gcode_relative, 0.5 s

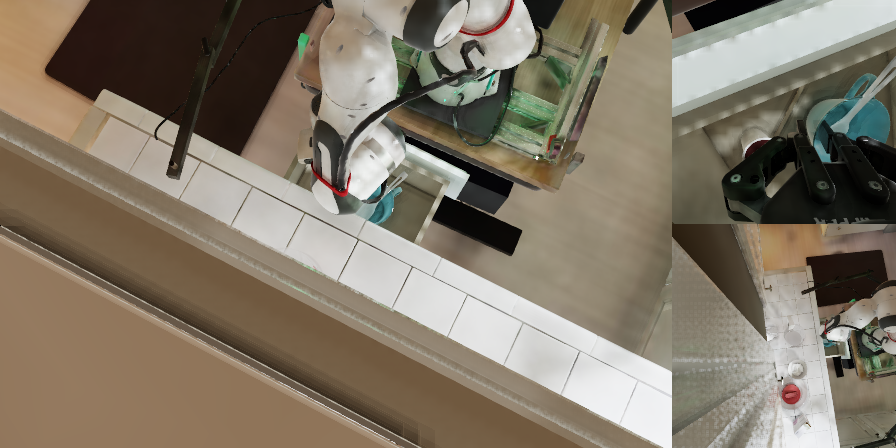R 269 -96 -143, 8 20 -98, 40 89 22, 22. Camera 707 41 1516, -20 -9 -98, -39 92 0

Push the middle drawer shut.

G91 G1 X0.4 Y-0.4 Z0.0 A0.0 B0.0 C0.0 S22.4
